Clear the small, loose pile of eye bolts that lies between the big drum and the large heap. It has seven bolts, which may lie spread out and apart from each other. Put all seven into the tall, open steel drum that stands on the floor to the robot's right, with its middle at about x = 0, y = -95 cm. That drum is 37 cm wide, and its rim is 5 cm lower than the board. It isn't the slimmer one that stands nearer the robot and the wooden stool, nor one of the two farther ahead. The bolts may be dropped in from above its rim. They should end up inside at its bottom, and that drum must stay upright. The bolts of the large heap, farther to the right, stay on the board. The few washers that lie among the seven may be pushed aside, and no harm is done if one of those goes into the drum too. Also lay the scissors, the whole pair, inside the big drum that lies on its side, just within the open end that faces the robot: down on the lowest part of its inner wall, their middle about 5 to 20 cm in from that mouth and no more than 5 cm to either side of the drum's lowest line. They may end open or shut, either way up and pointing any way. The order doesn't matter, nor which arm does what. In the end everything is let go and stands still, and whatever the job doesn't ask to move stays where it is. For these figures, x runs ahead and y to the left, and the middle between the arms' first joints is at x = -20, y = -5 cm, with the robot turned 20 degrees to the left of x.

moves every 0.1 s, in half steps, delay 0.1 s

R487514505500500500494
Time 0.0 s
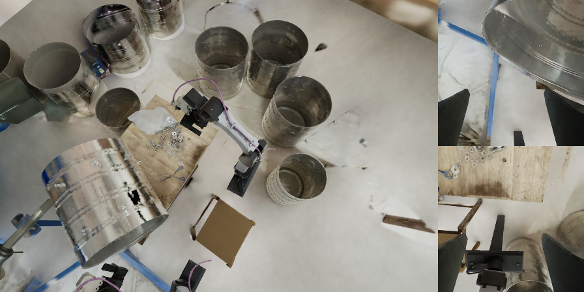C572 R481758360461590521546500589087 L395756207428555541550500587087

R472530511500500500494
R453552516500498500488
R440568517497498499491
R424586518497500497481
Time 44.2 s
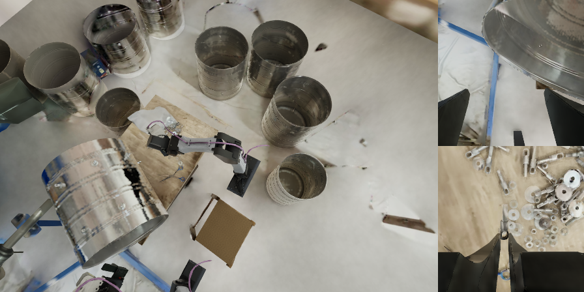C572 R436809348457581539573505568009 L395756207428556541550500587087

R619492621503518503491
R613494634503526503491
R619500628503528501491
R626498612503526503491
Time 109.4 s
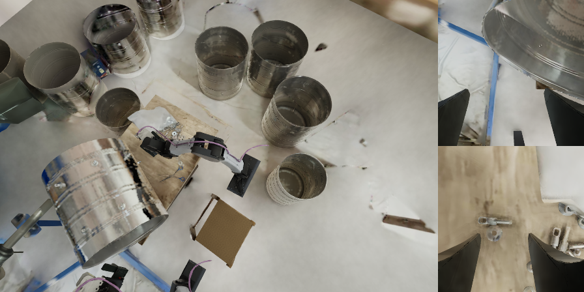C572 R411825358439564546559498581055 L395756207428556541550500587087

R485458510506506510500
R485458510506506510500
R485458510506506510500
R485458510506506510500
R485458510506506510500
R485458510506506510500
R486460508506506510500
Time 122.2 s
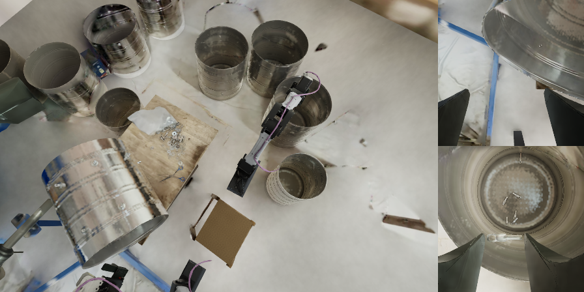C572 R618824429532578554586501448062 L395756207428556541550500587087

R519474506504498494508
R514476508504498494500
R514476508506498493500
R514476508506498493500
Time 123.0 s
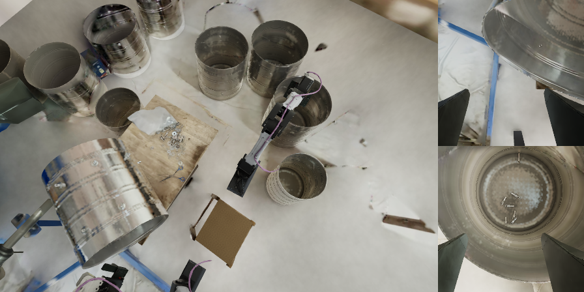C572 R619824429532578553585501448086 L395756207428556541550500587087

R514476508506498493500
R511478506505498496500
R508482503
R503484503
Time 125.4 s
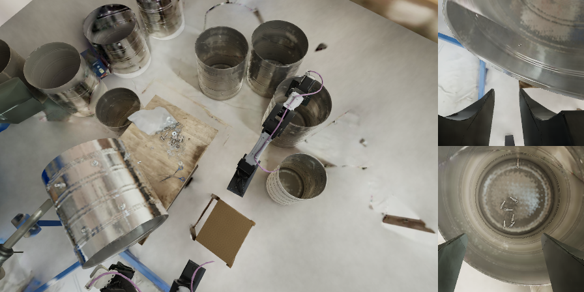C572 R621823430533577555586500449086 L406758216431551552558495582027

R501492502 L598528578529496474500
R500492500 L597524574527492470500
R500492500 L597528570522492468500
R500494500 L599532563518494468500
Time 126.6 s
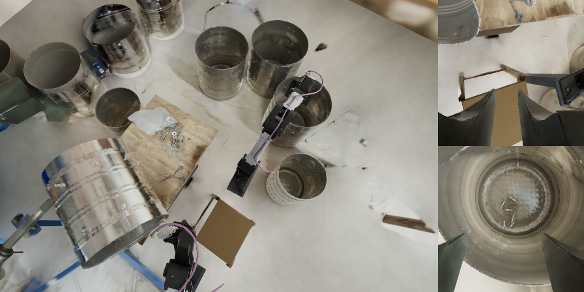C572 R621823430533577555586500449086 L465772257466564569567465566025

R500494500 L500528624491462510500
R500494500 L481534623490462512500
R500494500 L461546618490462512500
R500494500 L445556613490462512500
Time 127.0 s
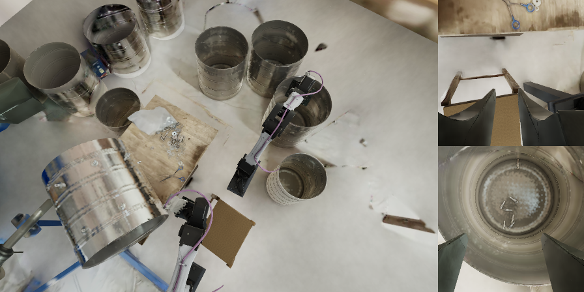C572 R621823430533577555586500449086 L469781278454569556557475578025

R500494500 L430564602488464513500
R500494500 L425570595488466513500
R500496500 L424572581490470512500
L425572572490472512500
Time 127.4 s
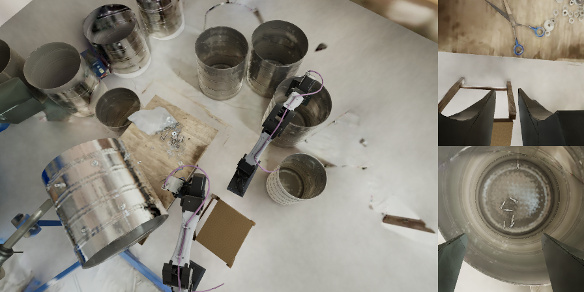C572 R621822430533576556586500449086 L460794295443572540545486588025

L430562557492476512500
L436556550494480511500
L444546538495484510500
L450540532497486510500
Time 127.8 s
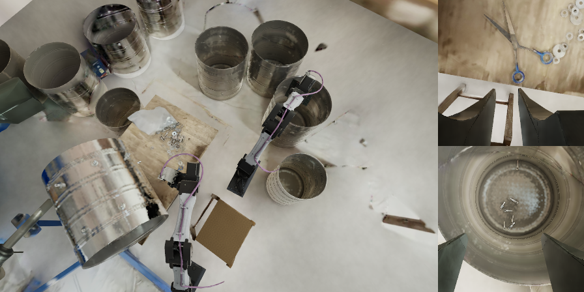C572 R621822430533576556586500449086 L452807305437572529536494593025

L456534525497488510500
L459532522497488510500
L462526519498490507500
L466524517498490507500
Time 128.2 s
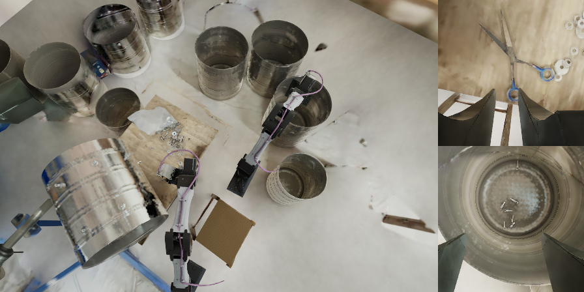C572 R621822430533576556586500449086 L447813309436572525532496595025

L469520514498492507500
L473518513498492507500
L476516509498494507500
L478514510498494507500
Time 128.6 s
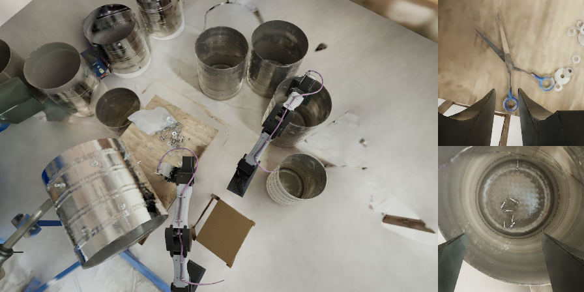C572 R621822430533576556586500449086 L445816311435572523531497595025

L478512509500494506500
L478510509500494506500
L478508504500494506500
L480506503500494506500
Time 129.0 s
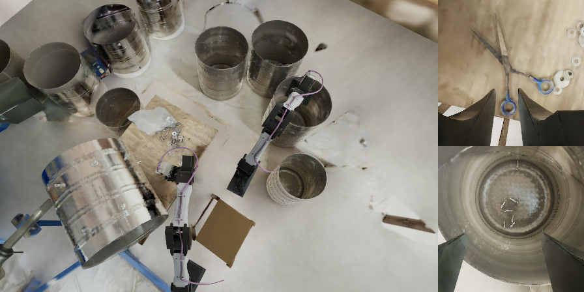C572 R621822430533576556586500449086 L445818312435572523530497595025

L480504503500494506500
L480504503500494506500
L482504503500494506500
L481504501500494506500
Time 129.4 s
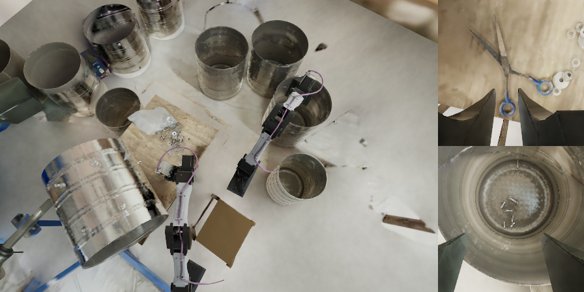C572 R621822430533576556586500449086 L445818313435572523530497595025

L481504501498496507500
L481504501498496507500
L481504501498494507500
L481504501500494506500
L481504501500494506500
L481504501498496507500
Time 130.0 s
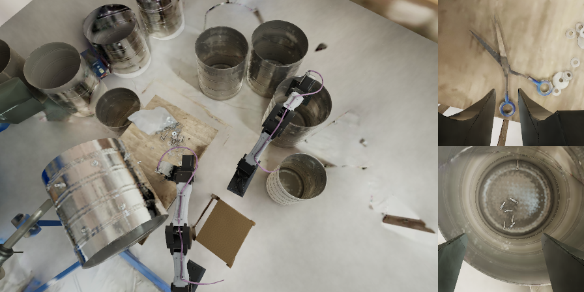C572 R621822430533576556586500449086 L445818313435572523530497595025

L481504501498496507500
L481504501500494506500
L481504501500494506500
L481504501500494506500
L481504501498496507500
L481504501498496507500
L483504500500496506500
L487502501500496506500
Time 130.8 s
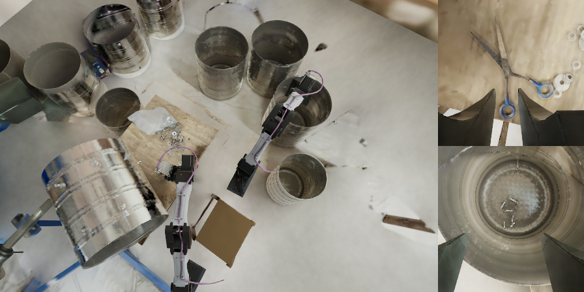C572 R621822430533576556586500449086 L444818313434572522529497596025

L487502501500496506500
L487502501500496504500
L489502500
L489502500
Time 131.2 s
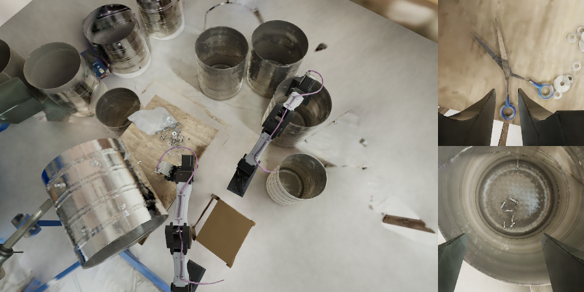C572 R621822430533576556586500449086 L444818313434572522529497596025

L489502500
L489502500
L491508499
L494514500
L496520500
L497524499
L499524498
L499526496495498504500
L500532494493498505500
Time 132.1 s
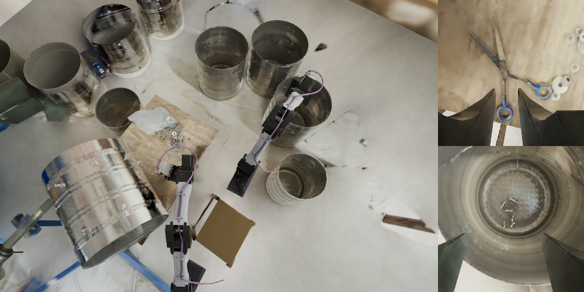C572 R621822430533576556586500449086 L444819314434571522529496596025

L500536494493498505500
L500530496495498504500
L499526496495498504500
L497526497495498504500
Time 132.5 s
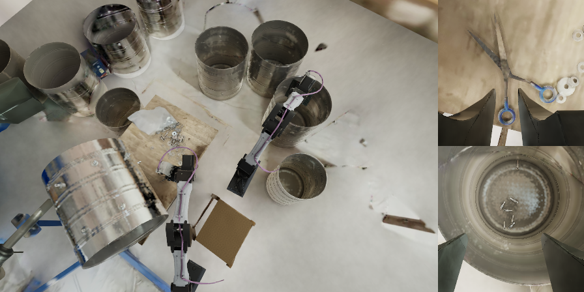C572 R621822430533576556586500449086 L444823313434572521528498596025

L497526499
L497522499
L498518501
L497518499
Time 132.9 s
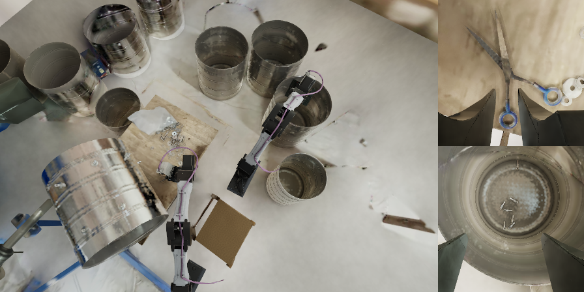C572 R621822430533576556586500449086 L444825313434572519528500596025

L499520496495500504500
L499524492493500505500
L498528490493500503500
L496526491493498503500
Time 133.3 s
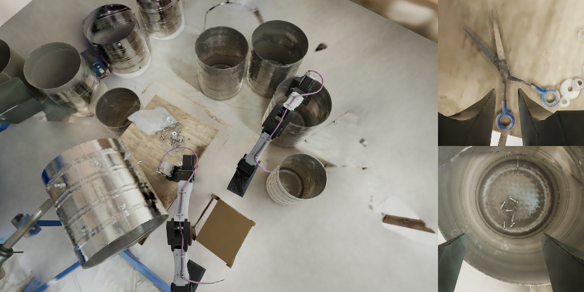C572 R621822430533576556586500449086 L444826314434572520528499596025

L498524490493498503500
L499526492493500503500
L500520494
L500518494
